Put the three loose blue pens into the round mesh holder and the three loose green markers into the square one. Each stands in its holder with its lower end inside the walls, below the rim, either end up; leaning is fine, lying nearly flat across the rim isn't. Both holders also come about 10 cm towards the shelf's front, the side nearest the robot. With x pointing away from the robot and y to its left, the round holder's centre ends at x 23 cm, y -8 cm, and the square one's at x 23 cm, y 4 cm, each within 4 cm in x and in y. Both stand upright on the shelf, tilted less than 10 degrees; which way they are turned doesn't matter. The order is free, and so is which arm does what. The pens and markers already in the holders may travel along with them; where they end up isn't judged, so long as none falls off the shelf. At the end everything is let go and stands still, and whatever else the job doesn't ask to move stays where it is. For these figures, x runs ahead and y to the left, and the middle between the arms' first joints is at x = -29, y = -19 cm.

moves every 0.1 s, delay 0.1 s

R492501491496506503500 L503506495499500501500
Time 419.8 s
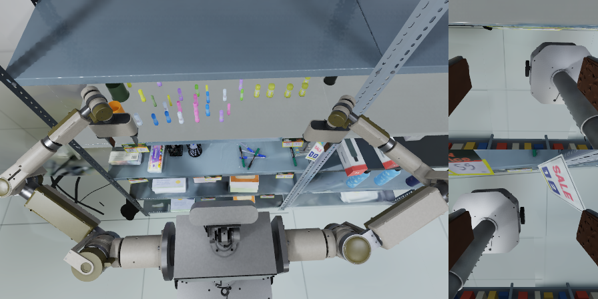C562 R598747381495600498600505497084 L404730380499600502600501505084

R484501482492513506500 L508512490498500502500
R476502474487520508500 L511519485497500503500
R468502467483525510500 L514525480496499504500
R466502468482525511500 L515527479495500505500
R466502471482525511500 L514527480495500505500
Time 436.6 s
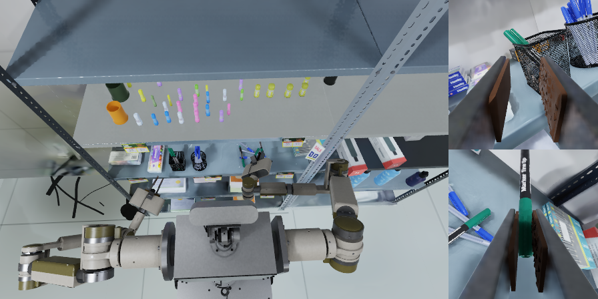C562 R549809409530537588570429506009 L421817377536501593589530465022

R439474502501478466492
R439475501500479466492
R439476500501479466492
R438475500502479466492
R439477499502479465492
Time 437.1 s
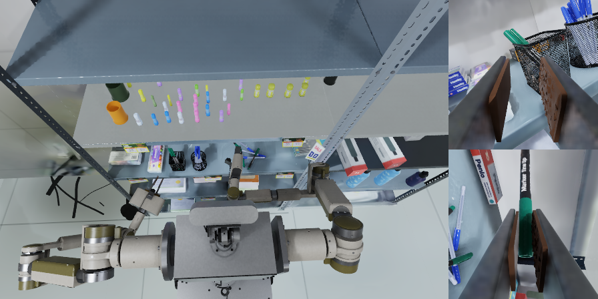C562 R516795409509520598504402520009 L421817377536501593589530465022

R439477498502479465492
R439479496503479464492
R438480495504479464492
R440483492504479464492
R442486489504478464492
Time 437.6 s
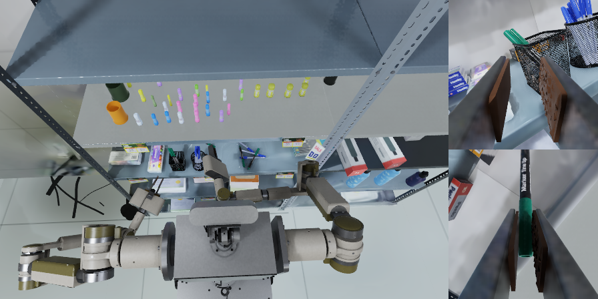C562 R483785405480516597435424499009 L421817377536501593589530465022

R448492485504479464492
R451496482505479464492
R454502480505478463492
R458506479504479464492
R471509484503485474492
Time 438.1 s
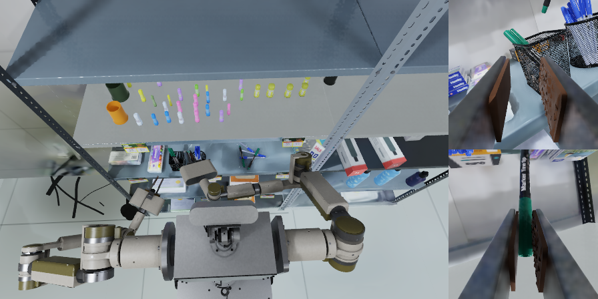C562 R457784394457529585410486459009 L421817377536501593589530465022

R481510489503489483492
R491507494501495491492
R498501498
R500499500
hold
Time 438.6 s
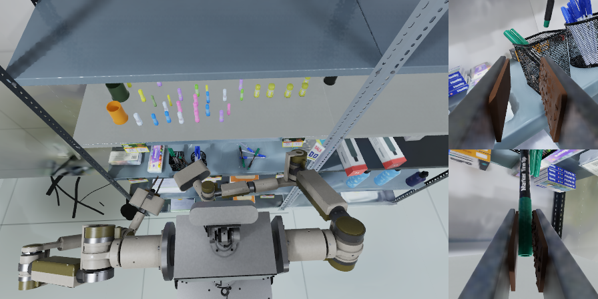C562 R450787390453536580415508447009 L421817377536501593589530465022

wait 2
R499510504
R498519508498500499492
R496528512496501496492
R494531515495501493492
R493530515494501493492
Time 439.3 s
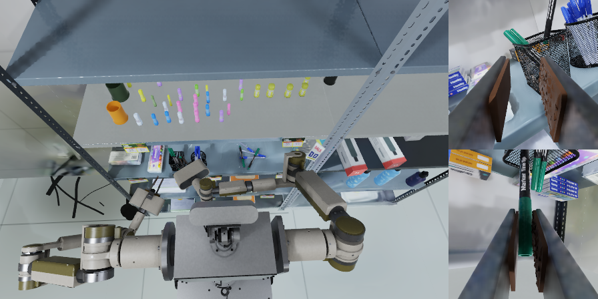C562 R448798395456543579415510448009 L421817377536501593589530465022

R493528517493501493492
R493521513495501494492
R494514510497501495492
R496510506497500497492
R498505503
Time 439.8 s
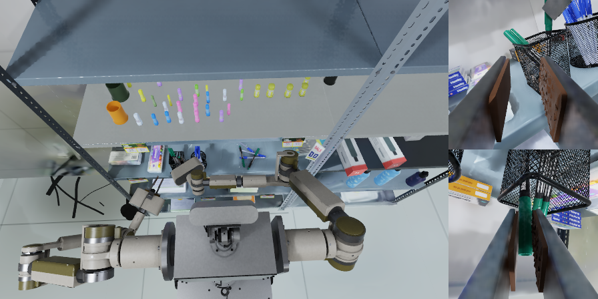C562 R445809401462553575416514448009 L421817377536501593589530465022

R499502502
hold
hold
hold
R500500500500500499514
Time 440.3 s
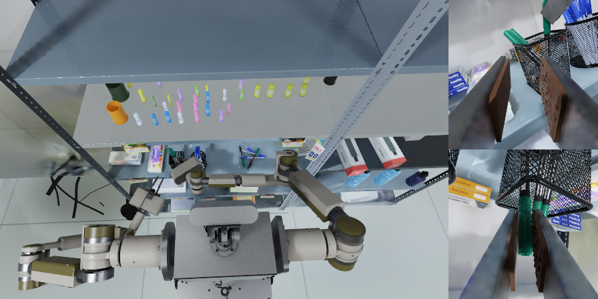C562 R445810401462554575416514448009 L421817377536501593589530465022

R500500499500500499513
R501498497
R503496495
R506492487
R509488479
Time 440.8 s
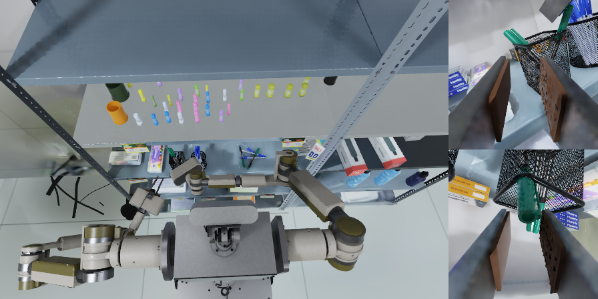C562 R445808399462554575416514447023 L421817377536501593589530465022

R509488481
R508490484
R504495491
R501499498
hold
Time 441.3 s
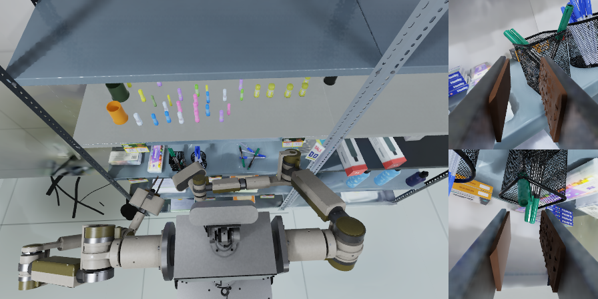C562 R449803391462554575416514447023 L421817377536501593589530465022

hold
R511499492498502500500
R523499483496504500500
R540501483494505500500
R553504486492507500500
R557509497492507500500
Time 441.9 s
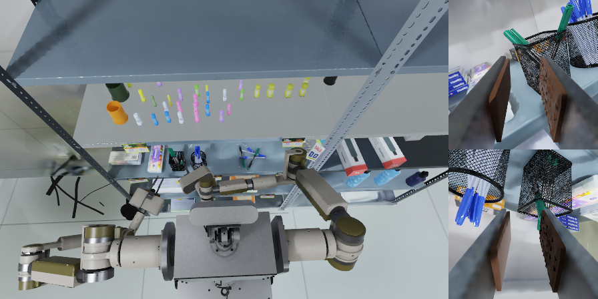C562 R462804385467560573413510452023 L421817377536501593589530465022

R558514507493507500500
R561517512493508500505
R560518514493508499505
R558517515494508499507
R558517516494508500506
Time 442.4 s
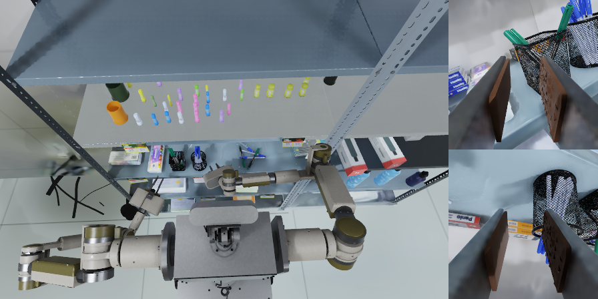C562 R492812390477570568407505463029 L421817377536501593589530465022

R560518515493508500507
R560518515493508500506
R559519516494508499500
R558519515494508499500
R542520513496506500500
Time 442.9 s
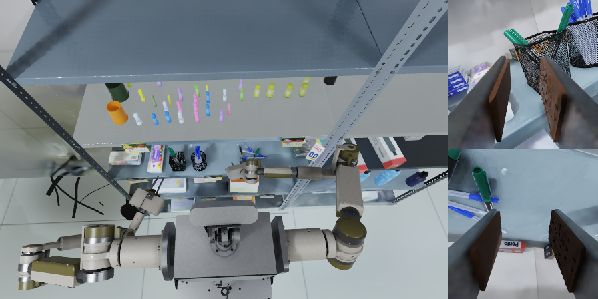C562 R522822398486578561403501476037 L421817377536501593589530465022

R527520512498504500500
R512512505
R502503500
hold
hold
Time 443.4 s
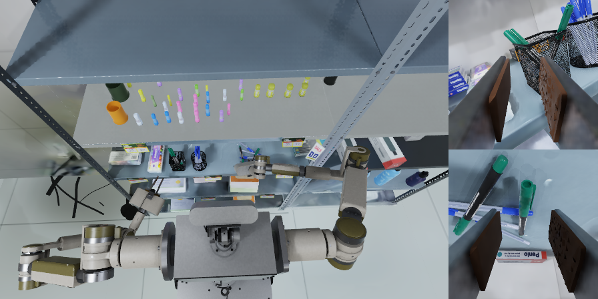C562 R531827403488580559402499481037 L421817377536501593589530465022

R500508506499502499495
R499516511499505499495
R497519511500504500495
R497519509500502500495
R499515506500501500495
R499510503500501500495
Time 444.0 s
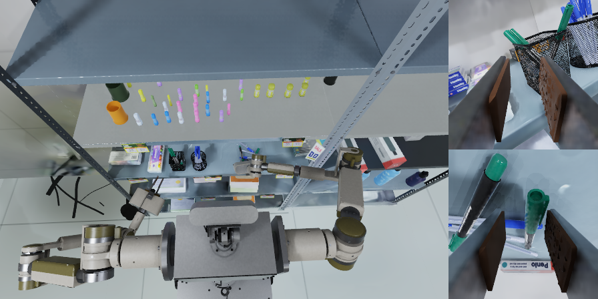C562 R531836408492580559401501486029 L421817377536501593589530465022

R500507502500501500495
R499505501500500500495
R500502500500500500495
R500500500500500500495
R500500500500500500495
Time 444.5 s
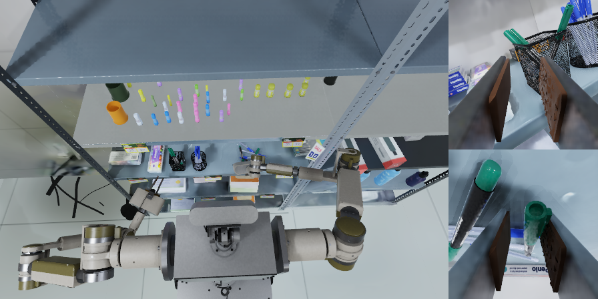C562 R531838408493580559401500487022 L421817377536501593589530465022

R500500500500500500495
R500500500500500500495
R500500500500500500495
R500501500500500500495
R500500500500500500495
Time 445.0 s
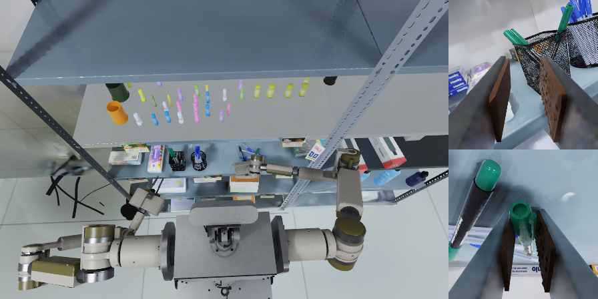C562 R531838408493580559401500487014 L421817377536501593589530465022

R500500500500500500495
hold
hold
hold
hold
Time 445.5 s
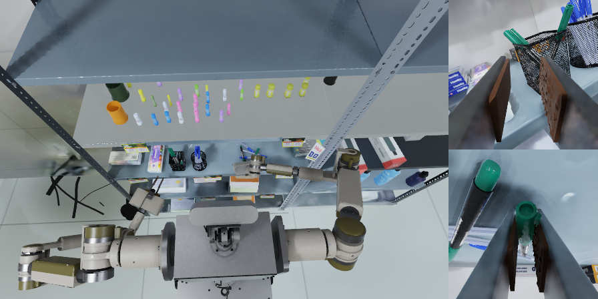C562 R531838408493580559401500487010 L421817377536501593589530465022

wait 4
R500484498
R501469495
R483457496498509514500
R466452497497519528500
R457458501496522534490
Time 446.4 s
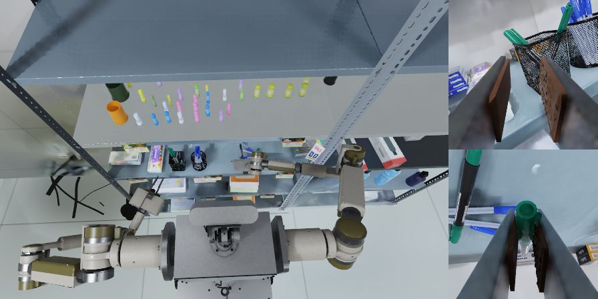C562 R525825406487581558401485498010 L421817377536501593589530465022

R453467503495523536490
R454470506494523536491
R453472506492523536491
R453472508491522536491
R452472510491522537491
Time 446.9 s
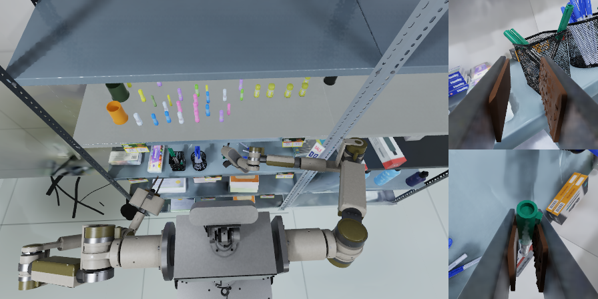C562 R497805407457569558450428548010 L421817377536501593589530465022

R453472512489521536491
R452471513488520536491
R453470513487520537491
R453471512486519537491
R456475505483518536491
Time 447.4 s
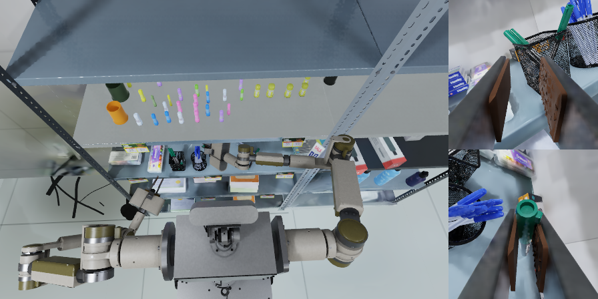C562 R472790414440549564528438573010 L421817377536501593589530465022

R456476497482517535491
R460486484480517534491
R463495474479516534491
R474506476484511525491
R483514480488507516491
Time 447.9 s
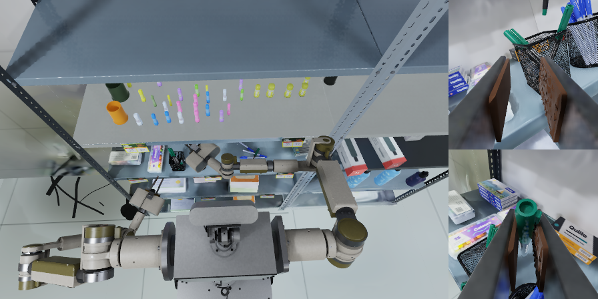C562 R453783406434535567571499571010 L421817377536501593589530465022

R493510490494503507491
R497502496
hold
hold
R498510502499500500491
R496519503497500499491
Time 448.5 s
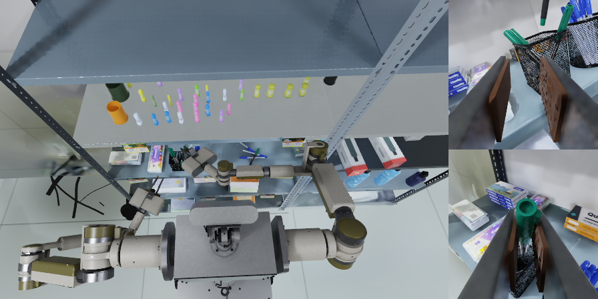C562 R452787404435535567573507568010 L421817377536501593589530465022

R492528505494500498491
R489532508493499497491
R490532510492499497491
R490531510491499497491
R492523508492500497491
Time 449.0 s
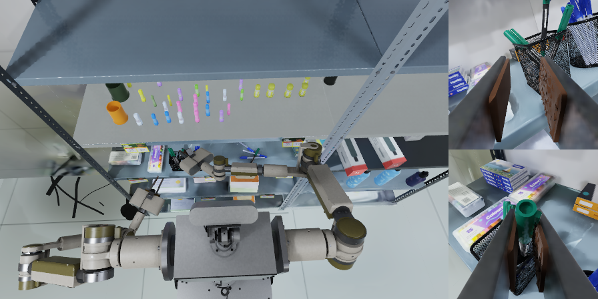C562 R447804408436548560572512568010 L421817377536501593589530465022

R494516507494500497491
R495511504497499498491
R497506502
R499503500
hold
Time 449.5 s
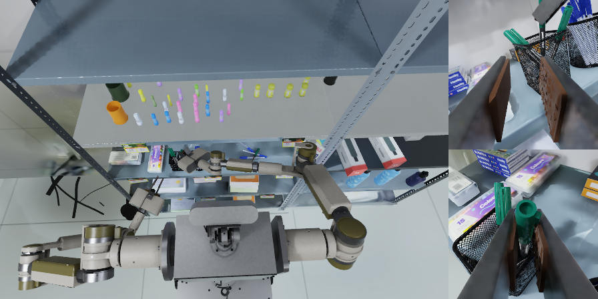C562 R445809411437553557573514567010 L421817377536501593589530465022

hold
hold
R500500500499500500514
R500500500499500500512
R502497498
R504496496501500501500
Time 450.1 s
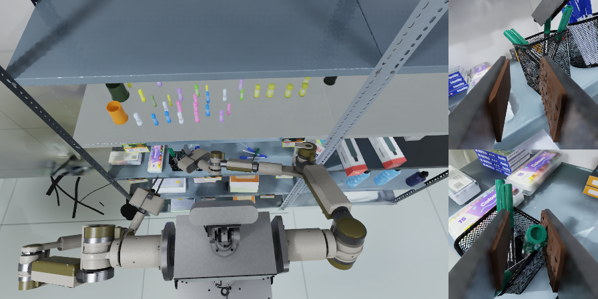C562 R445810410437553556573514567022 L421817377536501593589530465022

R510492490502500503500
R517488484503500504500
R516490486503500503500
R512491488503500502500
R507496494
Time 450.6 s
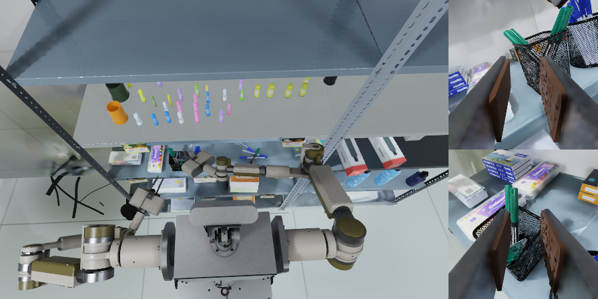C562 R450804404434547559571514568022 L421817377536501593589530465022

R503500498
hold
hold
hold
R509493494501496493500
R518486488504491485500
